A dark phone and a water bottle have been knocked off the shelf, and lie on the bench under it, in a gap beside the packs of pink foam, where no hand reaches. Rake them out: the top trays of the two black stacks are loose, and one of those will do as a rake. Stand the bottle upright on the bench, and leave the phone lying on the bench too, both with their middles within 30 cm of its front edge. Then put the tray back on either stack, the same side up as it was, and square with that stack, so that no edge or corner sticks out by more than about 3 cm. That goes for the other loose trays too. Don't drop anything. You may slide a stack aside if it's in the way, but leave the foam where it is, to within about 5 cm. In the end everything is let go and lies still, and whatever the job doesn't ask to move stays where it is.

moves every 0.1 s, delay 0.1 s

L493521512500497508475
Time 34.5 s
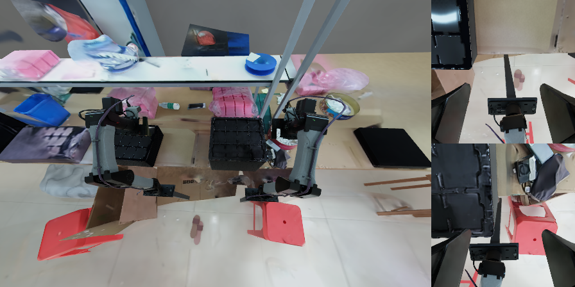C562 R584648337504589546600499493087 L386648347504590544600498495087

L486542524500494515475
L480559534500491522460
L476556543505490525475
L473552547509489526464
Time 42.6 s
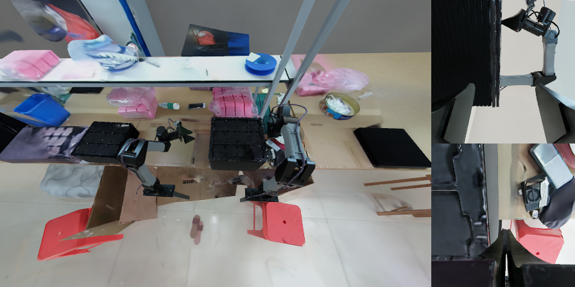C562 R583680357501592539600500495000 L455677363596500529500400501076

R491496500 L534507497499514501500
R488496501 L539509492498517501500
R486496500 L539510491498517501500
R487496500 L537510491498517501500
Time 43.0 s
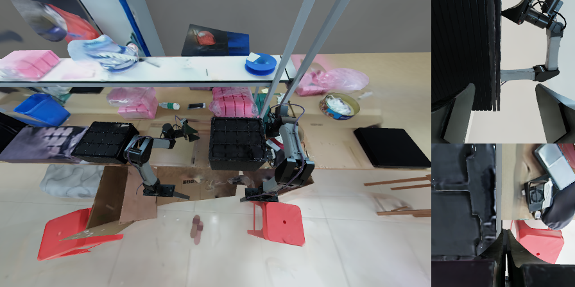C562 R579680357501592540600500497000 L466678363599499515499400500076

R481496500 L537510491497517501500
R472497500 L537510490497517502500
R464499501 L524509491496513502500
R462500501500503501500 L512507492496508502500
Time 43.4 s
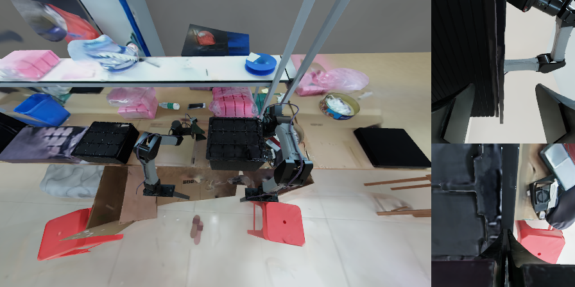C562 R571679358502592540600499498000 L478679362600499499499400499076

R463501501500504501500 L502507494496504502482
R465502501500505501500 L500506496497502502482
R472502502500505501500 L500506497497502502470
R479502503499505501500 L500506497497501501481
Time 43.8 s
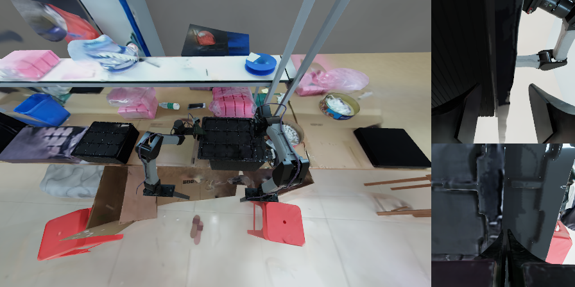C562 R559679358501591540600499499000 L478680361600500497500400501051

R489502503499504501500 L500505497498501501460
R495502504499504501500 L501504498499501501460
R496502504499502501500 L501504498499501501472
R495502504 L500504498498501501492
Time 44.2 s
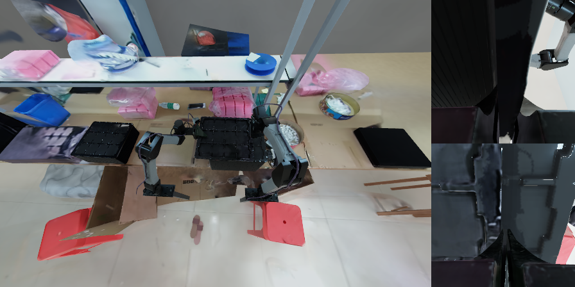C562 R558679357504591541600498496000 L478680361600500497500400499009

R495502504 L500503498497501501492
R495502503 L500503498497501501492
R509484497499501502514 L500503498497500501492
R523465491499500502506 L500503498497500501492
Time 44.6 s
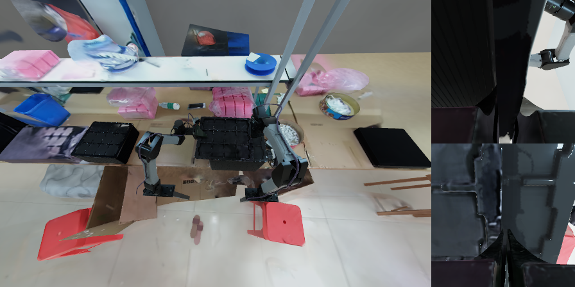C562 R558679358504591541600498495002 L478680361600500497500400499009

R534454482500500502519 L500503498497500501492
R540455471499499500513 L501502498497500501492
R542461459497498499534 L499489498
R539460454498497498523 L498476499
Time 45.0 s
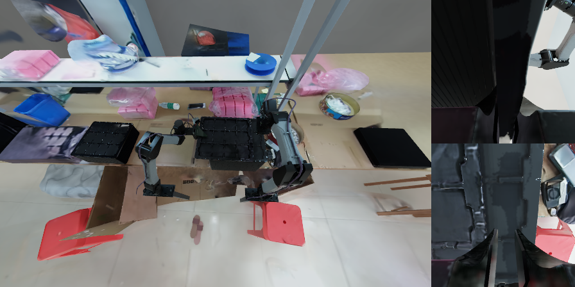C562 R568665356504590544600500491029 L478680361600500497500400499009

R538458454500497498536 L489460499
R537459453500496498523 L481446500
R536460454499496498536 L482451500
R535462454499496499522 L486462500503501498492
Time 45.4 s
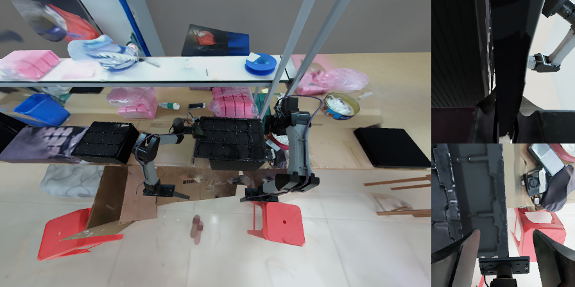C562 R580651346506588547599500488073 L477674360600503495503400508009

R522476464497495499514 L490471503506500497492
R509490473496494500500 L493473504508499496492
R499500481495494500500 L493473503508499496492
R498501485496495501500 L493474503509499496492
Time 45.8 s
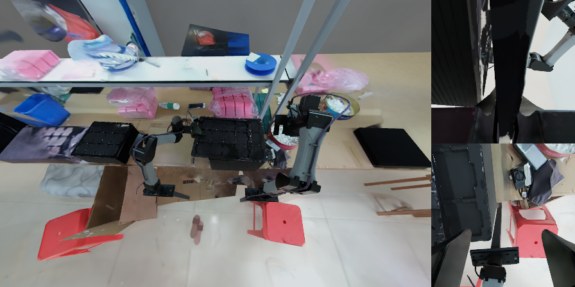C562 R586645340506588547599499489087 L476673360600503494504401510009

R499500488498496500500 L494475503509499496492
R500499490498496500500 L496477503510498497492
R500499491 L498483502509499497492
R501498493 L500491501506499498492
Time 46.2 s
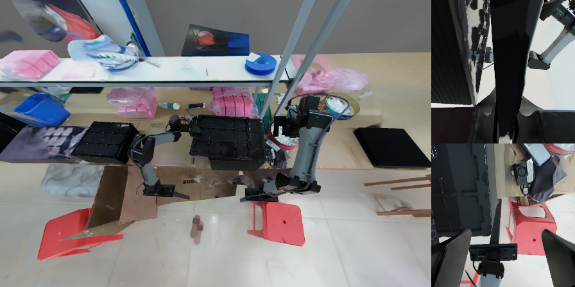C562 R586646339503589545600500493087 L474667360600501494502400506009

R501497495 L501499502504499499492
R501498498 L501502502
L501502502
L501502502
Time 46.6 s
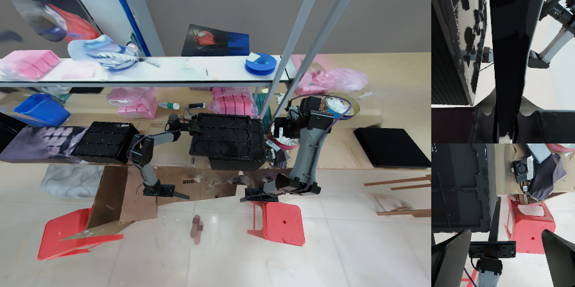C562 R586645337503589545600499494087 L474666360600501494501400504009

L501503502
L501503502
L500503502
L500503501
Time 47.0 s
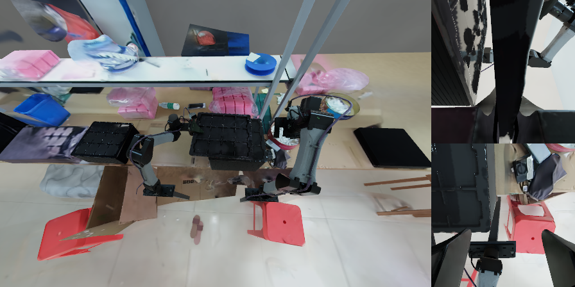C562 R586645337503589545600499494087 L474666360600500494500400501009

L500503501
L500503501
L474499504500486500492
L447495507501473500492
L423492505501464500492
L416482504504461500492
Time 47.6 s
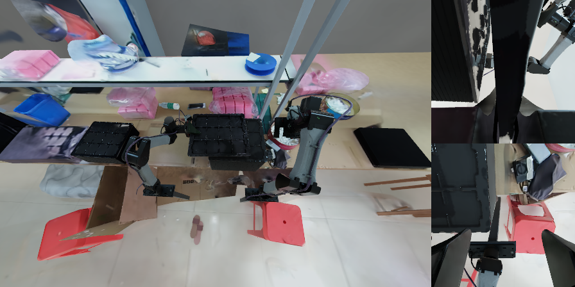C562 R586645337503589545600499494087 L460668361599502515502400506009

L421482503505462500492
L425488503503463500492
L430496510500463501492
L432500515498462501492
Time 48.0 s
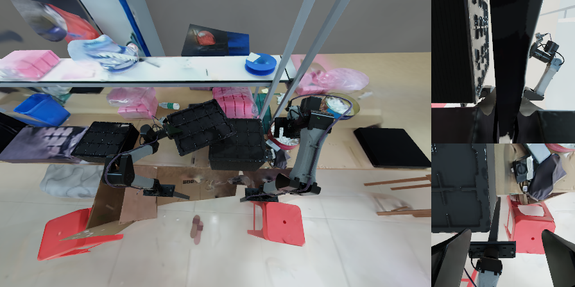C562 R586645337503589545600499494087 L434660362585499553501400498009

L437503520496460501492
L439507523494459500492
L444508527494458500492
L446509531494458500492
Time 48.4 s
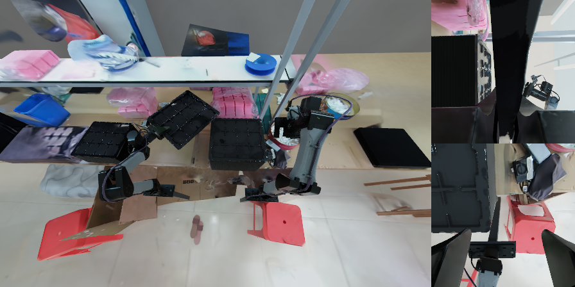C562 R586645337503589545600499494087 L415658368557499582503400497009

L451510535495460500492
L454511537495462500492
L461512543496467500492
L467514549496472500492
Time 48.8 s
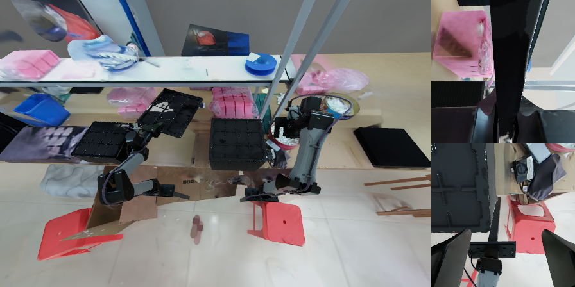C562 R586645337503589545600499494087 L401660378523503597504400503009

L476516559496479501492
L480512564498484502492
L485512572499489502492
L490515576499493502492
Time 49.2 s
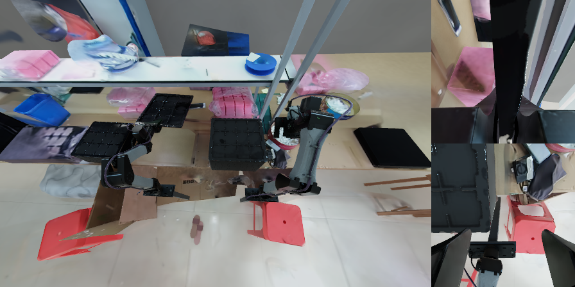C562 R586645337503589545600499494087 L393671397505515599503401515009

L494519580498496501492
L496523582497498501492
L497529581496499501492
L497536579495500500492
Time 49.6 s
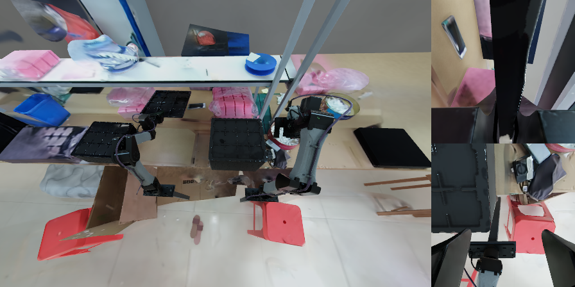C562 R586645337503589545600499494087 L388678425501517598504402517009

L499546573494500500492
L499552569493501499492
L499562563492501498492
L498568559492502498492
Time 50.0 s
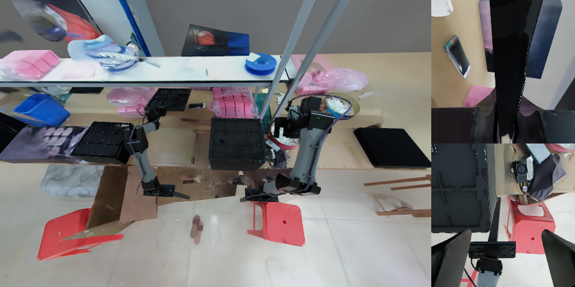C562 R586645337503589546600499494087 L384692449500521598503402521009

L497571553492502498492
L497572549492502498492
L500565533493502498492
L503558518493502498492
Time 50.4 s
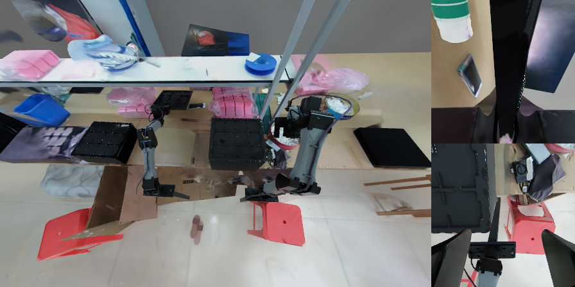C562 R586645337504589546600499494087 L382711467500524597503403524009

L505548504495502499492
L505536501
L504516484502502500492
L503501470505503500492
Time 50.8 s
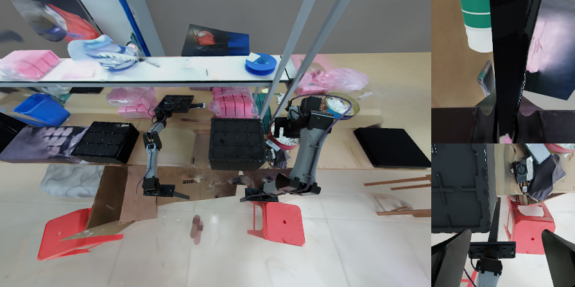C562 R586645337504589546600499494087 L382722467500527596503404527009

L501497447502503500492
L500492434498503499492
L500493425495504499492
L500495422494504498492
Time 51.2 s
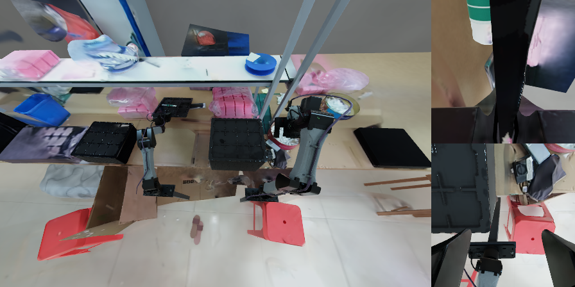C562 R586645337504589546600499494087 L380720448499527596504404527009

L501496420491505498492
L502496418489505498492
L503497417487505497492
L505499415485505496492
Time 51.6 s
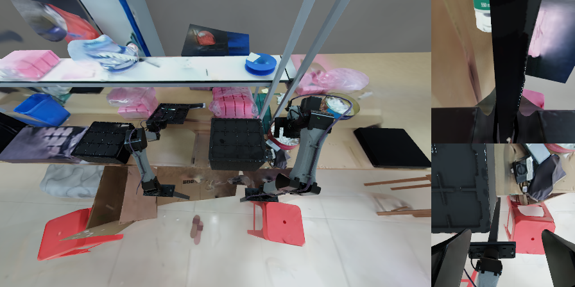C562 R586645337504589546600499494087 L377714424499533595504406533009

L506498414482505496492
L508497413480505495492
L508490417480505494492
L509485421482505494492
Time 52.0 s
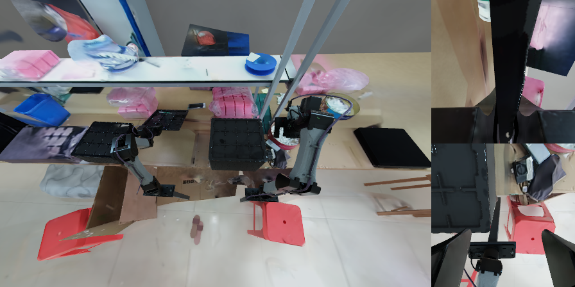C562 R586645337503589546600499494087 L375704400498540592504409540009

L508470441491504495492
L507456458499503496492
L506457488507503497492
L505463509512502499492
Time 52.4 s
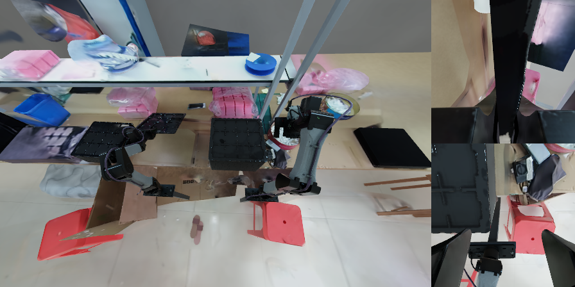C562 R586645337503589546600499494087 L374688387498540591504409540009

L507490534512502498492
L508503556513502498492
L508515570513502498492
L511518572513502498492
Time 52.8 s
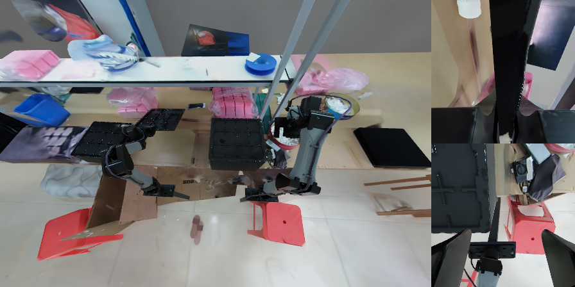C562 R586645337503589546600499494087 L374695399500537593503407537009

L510515571514501499492
L509513572515500499492
L509515571514499498492
L510518570513499498492
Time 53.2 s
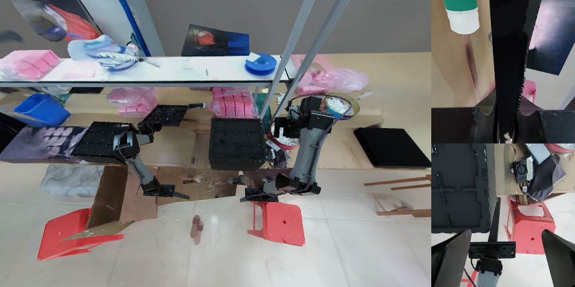C562 R586645337503589546600499494087 L375706420501531595503405531009

L511521569512500498492
L512523568512501498492
L510512545509501498492
L509503523507501498492
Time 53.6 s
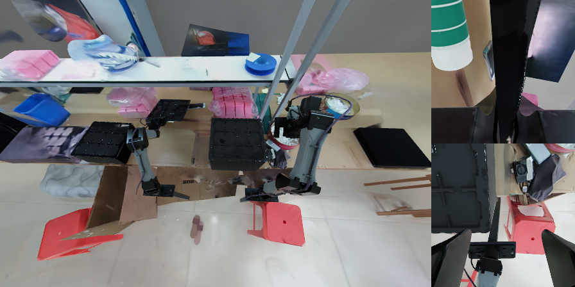C562 R586645337503589546600499494087 L376716441502523597503403523009

L508495507505500498492
L507491506505500498492
L507492505505500498492
L507492505505500499492
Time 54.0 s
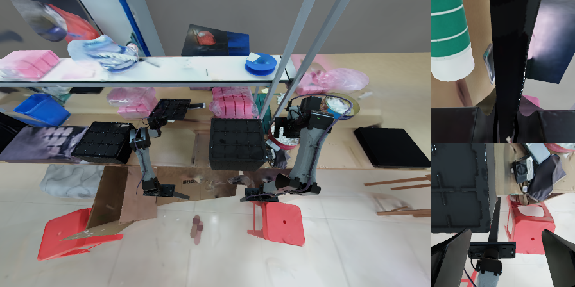C562 R586645337503589546600499494087 L377716442502523597502403523009

L507493505504501499492
L506497503503501499492
L504501501
L501504499
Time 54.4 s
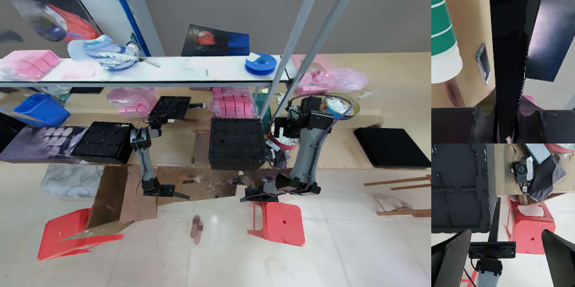C562 R586645337503589546600499494087 L378713443502518598502402518009

L500505499
L500503499
L499502499
hold
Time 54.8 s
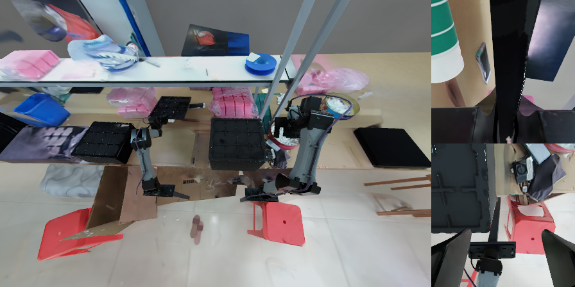C562 R586645337503589546600499494087 L378715443502519598501402519009

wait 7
L499513498500500501492
L500524497501500501492
L500536494498500500492
L500542491495500500492
L499528483495500501492
L500513476496501501492
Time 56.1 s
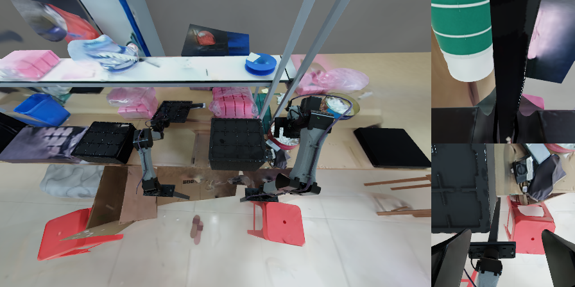C562 R586645337503589546600499494087 L379727441502523597500403523009

L499502459497501502492
L498495445496502502492
L495492430493502502492
L493493424492503502492
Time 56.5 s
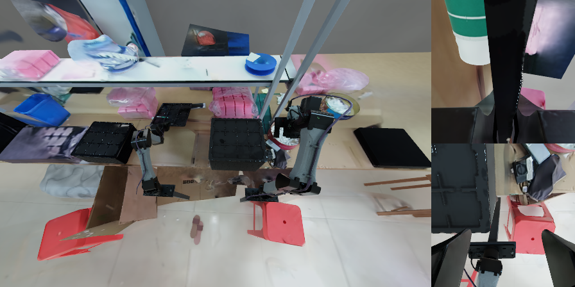C562 R586645337503589546600499494087 L379726427502522597501403522009

L494495420489503501492
L495496419487504501492
L497498416483504500492
L500501414479504498492
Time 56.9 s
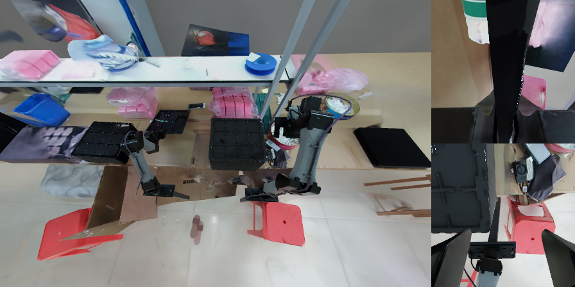C562 R586645337503589546600499494087 L376721403502530596502404529009

L503503410473505496492
L506506406467505493492
L508500406462504492492
L510497407459504491492
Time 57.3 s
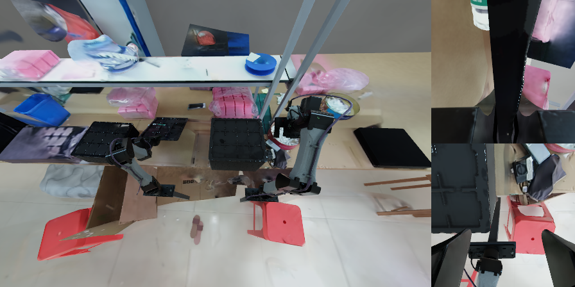C562 R586645337503589546600499494087 L373711381501543590503410543009

L511491419458502492492
L510486427458501492492
L509478439458500492492
L508472445457498494492
